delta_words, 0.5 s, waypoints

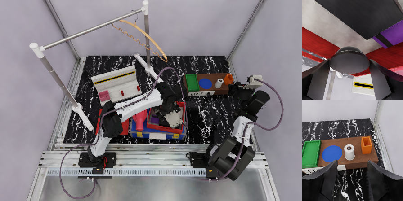R 455 718 508, 5 12 99, 100 3 -5, 54. L 63 800 426, 6 99 14, -87 12 -48, 68. Camera 947, 0 86 50, 100 0 0

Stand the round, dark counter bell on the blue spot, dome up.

R right 0 tipaway 0 open 1 L up 12 away 1 tipaway 0 close 14
